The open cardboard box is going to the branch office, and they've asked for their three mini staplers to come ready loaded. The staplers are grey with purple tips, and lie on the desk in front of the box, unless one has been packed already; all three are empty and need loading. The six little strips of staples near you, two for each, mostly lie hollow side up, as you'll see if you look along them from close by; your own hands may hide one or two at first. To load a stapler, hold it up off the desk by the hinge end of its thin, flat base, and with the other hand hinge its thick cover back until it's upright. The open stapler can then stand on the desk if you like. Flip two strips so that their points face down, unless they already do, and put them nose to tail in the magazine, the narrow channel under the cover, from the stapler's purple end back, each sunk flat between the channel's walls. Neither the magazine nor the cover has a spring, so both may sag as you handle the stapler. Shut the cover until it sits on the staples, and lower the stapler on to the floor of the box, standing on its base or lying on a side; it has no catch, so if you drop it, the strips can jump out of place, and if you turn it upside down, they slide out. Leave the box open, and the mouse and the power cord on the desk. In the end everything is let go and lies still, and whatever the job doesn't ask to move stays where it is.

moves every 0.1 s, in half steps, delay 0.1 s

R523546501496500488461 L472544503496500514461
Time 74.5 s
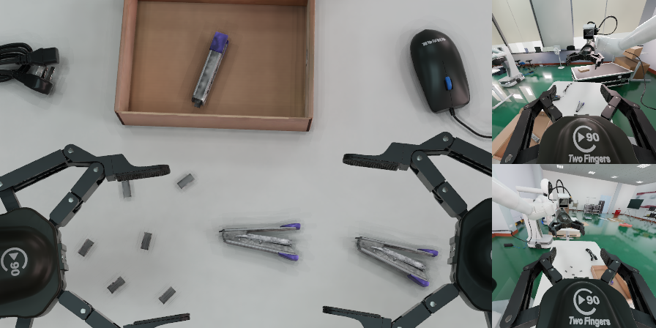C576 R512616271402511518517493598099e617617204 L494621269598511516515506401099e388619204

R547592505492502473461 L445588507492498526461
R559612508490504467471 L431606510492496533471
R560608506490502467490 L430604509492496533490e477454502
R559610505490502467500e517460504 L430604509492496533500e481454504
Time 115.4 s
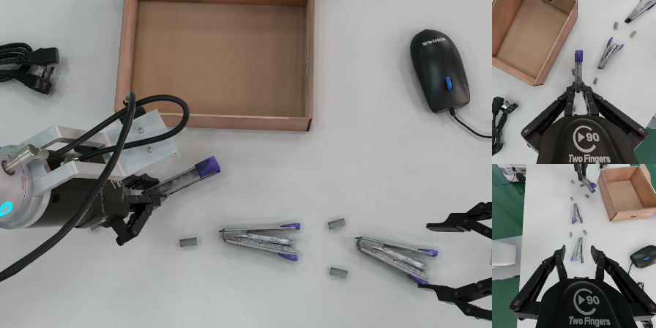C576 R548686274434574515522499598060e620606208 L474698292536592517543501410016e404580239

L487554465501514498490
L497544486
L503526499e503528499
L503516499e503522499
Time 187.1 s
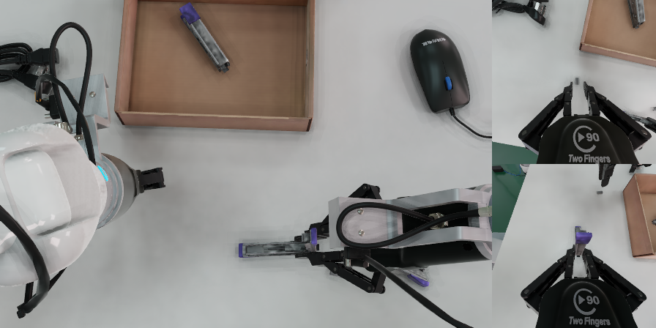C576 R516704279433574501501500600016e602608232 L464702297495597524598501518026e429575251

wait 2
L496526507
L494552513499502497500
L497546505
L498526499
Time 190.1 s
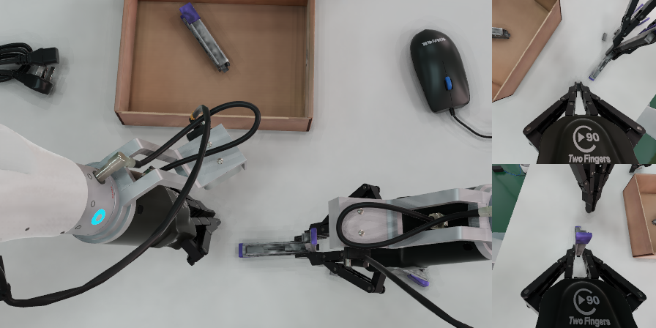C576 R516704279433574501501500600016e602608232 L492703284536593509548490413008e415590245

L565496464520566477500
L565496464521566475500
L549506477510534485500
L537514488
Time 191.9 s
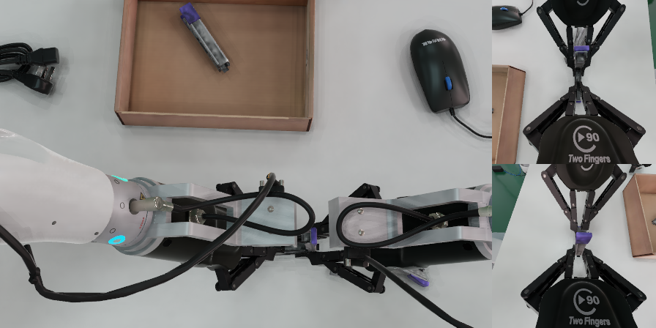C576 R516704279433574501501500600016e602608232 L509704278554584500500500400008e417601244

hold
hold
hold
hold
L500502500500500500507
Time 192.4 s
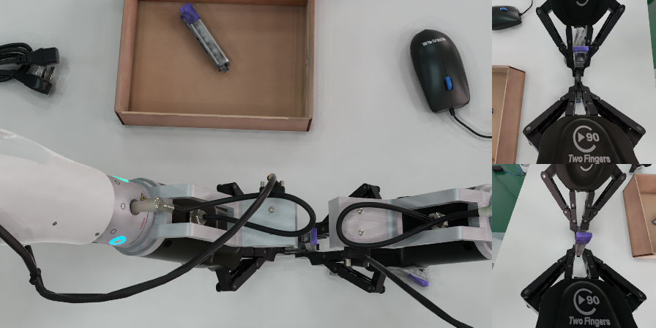C576 R516704279433574501501500600016e602608232 L509704278554584500500500400008e417601244

L500500500500500500507
L500500500500500500505
hold
hold
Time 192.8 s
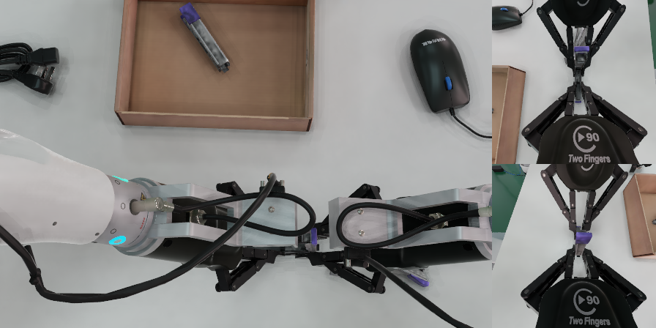C576 R516704279433574501501500600016e602608232 L510704278554584500500500400013e417601244

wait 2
L488492500
L477484499
L460486502500500488517
L451492506501500477517
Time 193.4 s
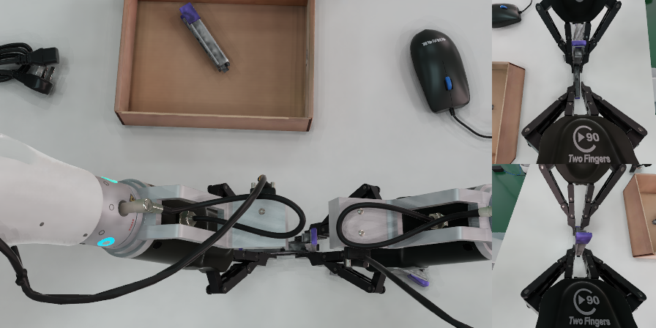C576 R516704279433574501501500600016e602608232 L507703277555583500498501400016e414601242

L434510502496494473511
L437510497494494472500
L464506496494494484500
L490504493494496494500
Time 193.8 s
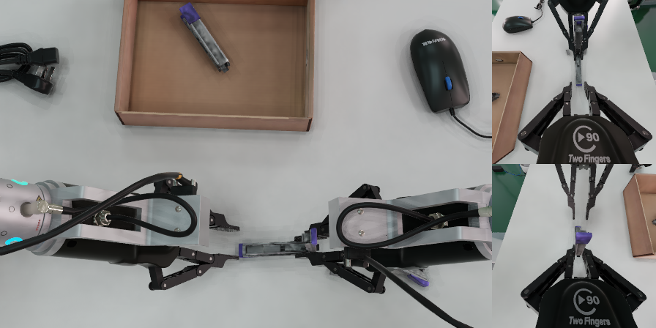C576 R516704279433574501501500600016e602608232 L496703278568573500499501400029e406609234

L508494498
L504498501
L504496501
L504496501
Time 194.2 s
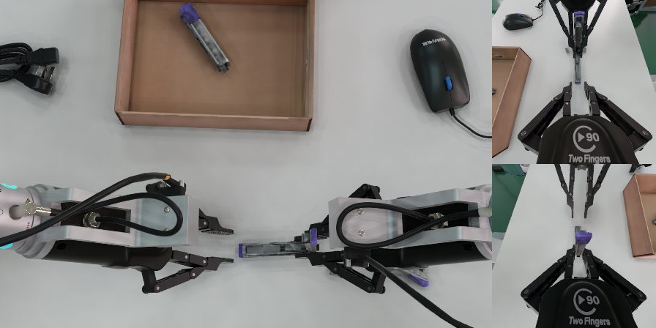C576 R516704279433574501501500600016e602608232 L495703278570572500500500400029e405610233

L502498501
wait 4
L529474500501500496509
L556448499500500493509
L567432504501500491506
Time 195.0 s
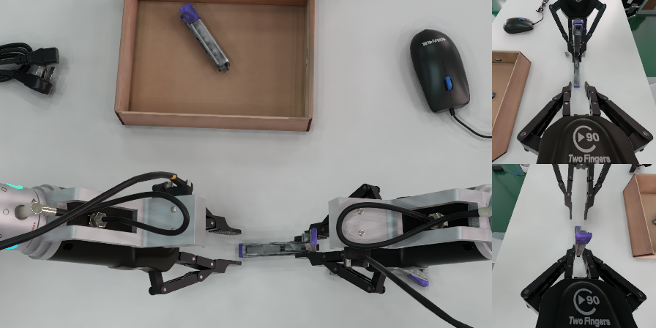C576 R516704279433574501501500600016e602608232 L499700277571570499500499400034e406609234

L565432507504500491500
L566434505504502491500
L565434502502500489500
L551458503502500494500
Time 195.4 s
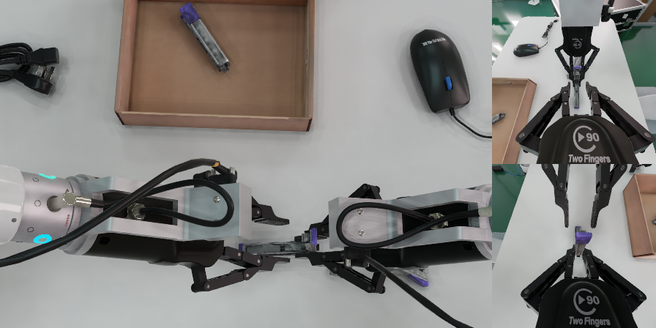C576 R516704279433574501501500600016e602608232 L513687277576565500500499400037e406607236

L532486502
L517500504
L509500501
L503500502500500500478
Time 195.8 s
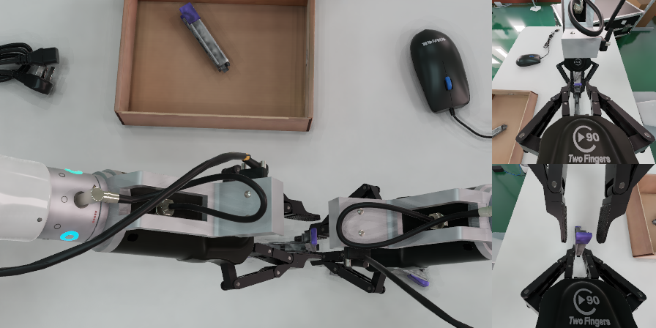C576 R516704279433574501501500600016e602608232 L519683277577564500500500400037e408606237

L499502502500500500478
L499500502500500500485
hold
hold
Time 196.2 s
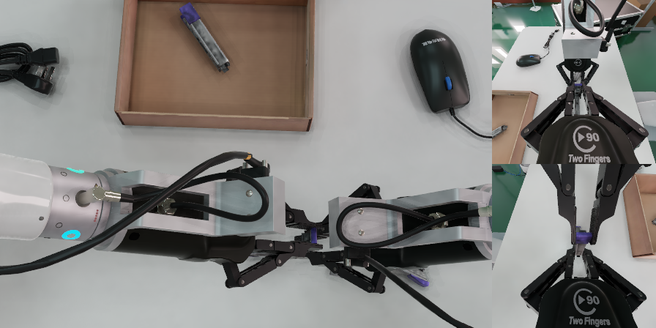C576 R516704279433574501501500600016e602608232 L519683278577564500500500400017e408606237

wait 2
L493500500
L486502500
L471506500
L460508500
L451518501
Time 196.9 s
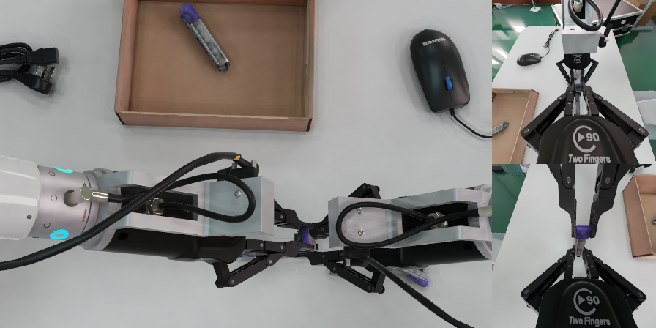C576 R515704279433574501501500600016e602608232 L516683278577564500499500400017e407606236

L450524500
L452532500
L454536501
L461542501
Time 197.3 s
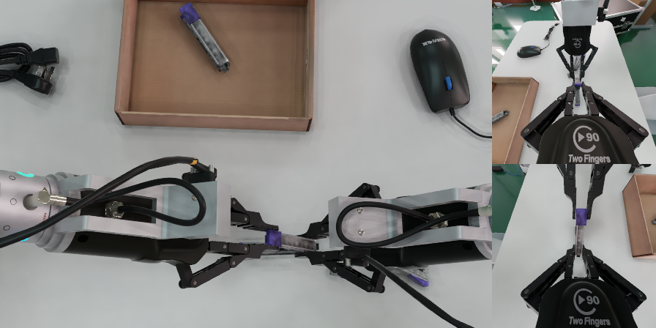C576 R515704279433574501501500600016e602608232 L507688278577564500499500400017e405608234

L467544500
L477546499
L484546499
L491544499
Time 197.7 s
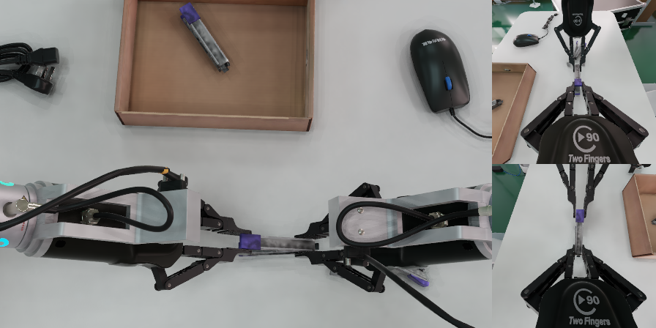C576 R516704279433574501501500600016e602608232 L500697278577564500500500400017e406612233

L498542499
L503536499
L506530499
L507520500
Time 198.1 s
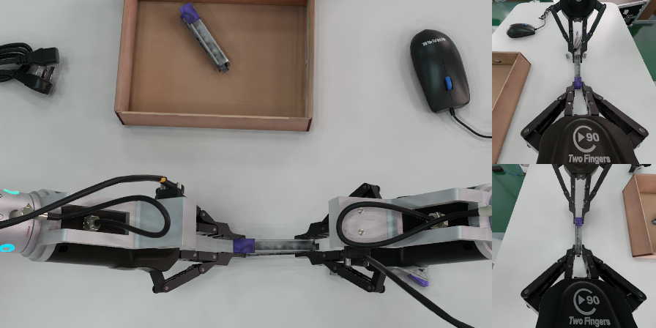C576 R516704279433574501501500600016e602608232 L499705278577564500500500400017e409616233

L507514500
L507506500500500500515
L504502501500500500515
L501502498500500500511
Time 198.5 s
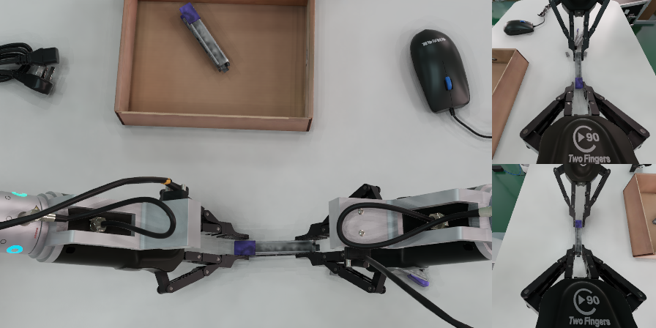C576 R516704279433574501501500600016e602608232 L500708278577564500500500400025e411617233

hold
hold
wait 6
L467476500
L435454500
